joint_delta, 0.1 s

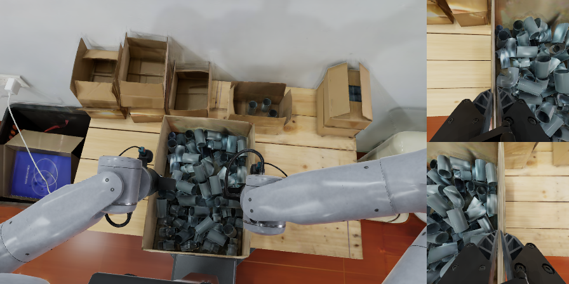R joints 3 -51 -46 -130 142 -15 -58, 270 -108 157, 26 1 -97, 1 -100 0, 4. L joints 88 -43 -50 -130 -113 35 83, 271 140 151, 25 -4 -97, 1 -100 5, 5. Camera 105 -31 942, 35 4 -94, 11 -99 0

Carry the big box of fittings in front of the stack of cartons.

R518551475489478524513496 L471454536510510498535495
